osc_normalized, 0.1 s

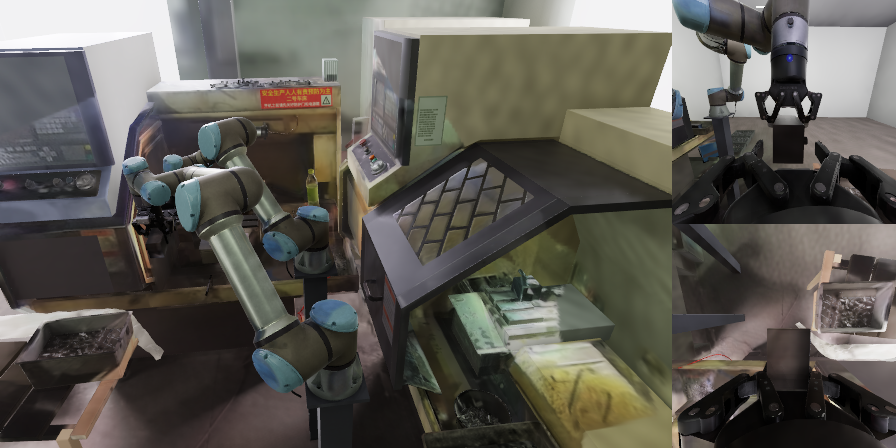R -560 319 468, 0 17 -99, -100 0 0, 52. L -560 383 479, 0 -98 -17, -100 0 0, 83. Camera -108 -1063 1223, 13 88 -47, 99 -14 0

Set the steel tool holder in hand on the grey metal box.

[0.000, 0.000, 0.000, 0.000, 0.000, 0.000, 0.72, -0.002, -0.021, -0.002, 0.000, 0.000, 0.000, -0.91]
